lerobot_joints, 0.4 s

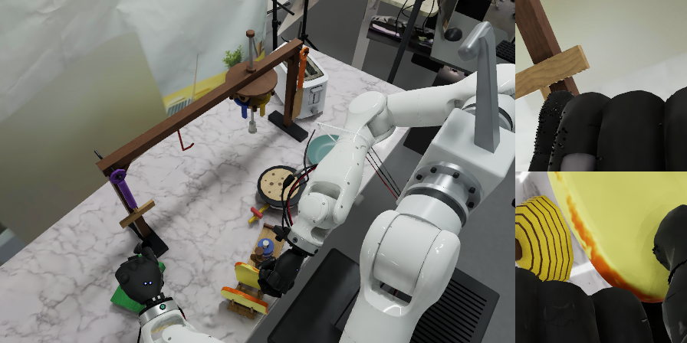R joints -35 -93 -9 -92 -100 -26 19, 237 279 125, 33 6 -94, 24 -97 3, 7, tips 28 -145 201, 33 -144 183, 12 -122 113, 25 -126 115, 25 -115 98. L joints 106 -33 -97 -79 65 -22 37, 474 449 199, 47 -42 -78, 85 -3 53, 48, tips -25 137 196, -14 190 200, -8 130 109, -4 126 98, 9 126 85. Camera 41 551 1052, 36 -46 -81, -79 -61 0
{"right_j1.pos": -35.5, "right_j2.pos": -93.2, "right_j3.pos": -9.3, "right_j4.pos": -92.5, "right_j5.pos": -99.6, "right_j6.pos": -26.4, "right_j7.pos": 19.2, "right_grip.pos": 8, "right_thumb_x.pos": 27.8, "right_thumb_y.pos": -145.5, "right_thumb_z.pos": 200.9, "right_index_x.pos": 33.2, "right_index_y.pos": -144.0, "right_index_z.pos": 183.1, "right_middle_x.pos": 12.5, "right_middle_y.pos": -121.6, "right_middle_z.pos": 112.7, "right_ring_x.pos": 25.3, "right_ring_y.pos": -125.8, "right_ring_z.pos": 114.8, "right_little_x.pos": 25.1, "right_little_y.pos": -114.8, "right_little_z.pos": 97.8, "left_j1.pos": 106.4, "left_j2.pos": -33.4, "left_j3.pos": -96.7, "left_j4.pos": -79.3, "left_j5.pos": 64.8, "left_j6.pos": -22.4, "left_j7.pos": 37.2, "left_grip.pos": 51, "left_thumb_x.pos": -25.3, "left_thumb_y.pos": 136.6, "left_thumb_z.pos": 195.6, "left_index_x.pos": -13.8, "left_index_y.pos": 190.5, "left_index_z.pos": 199.6, "left_middle_x.pos": -8.5, "left_middle_y.pos": 130.1, "left_middle_z.pos": 109.1, "left_ring_x.pos": -3.9, "left_ring_y.pos": 126.2, "left_ring_z.pos": 97.6, "left_little_x.pos": 8.6, "left_little_y.pos": 125.8, "left_little_z.pos": 85.2}

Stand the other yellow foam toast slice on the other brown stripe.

{"right_j1.pos": -36.2, "right_j2.pos": -95.0, "right_j3.pos": -10.8, "right_j4.pos": -89.3, "right_j5.pos": -100.2, "right_j6.pos": -26.5, "right_j7.pos": 19.0, "right_grip.pos": 0, "right_thumb_x.pos": 27.6, "right_thumb_y.pos": -145.2, "right_thumb_z.pos": 201.2, "right_index_x.pos": 33.2, "right_index_y.pos": -144.3, "right_index_z.pos": 183.4, "right_middle_x.pos": 12.3, "right_middle_y.pos": -121.7, "right_middle_z.pos": 112.6, "right_ring_x.pos": 25.2, "right_ring_y.pos": -125.8, "right_ring_z.pos": 114.7, "right_little_x.pos": 25.1, "right_little_y.pos": -114.8, "right_little_z.pos": 97.8, "left_j1.pos": 106.4, "left_j2.pos": -33.4, "left_j3.pos": -96.7, "left_j4.pos": -79.3, "left_j5.pos": 64.8, "left_j6.pos": -22.4, "left_j7.pos": 37.2, "left_grip.pos": 51, "left_thumb_x.pos": -25.3, "left_thumb_y.pos": 135.9, "left_thumb_z.pos": 195.8, "left_index_x.pos": -14.1, "left_index_y.pos": 190.9, "left_index_z.pos": 199.7, "left_middle_x.pos": -8.5, "left_middle_y.pos": 130.1, "left_middle_z.pos": 109.0, "left_ring_x.pos": -3.9, "left_ring_y.pos": 126.2, "left_ring_z.pos": 97.6, "left_little_x.pos": 8.6, "left_little_y.pos": 125.8, "left_little_z.pos": 85.2}
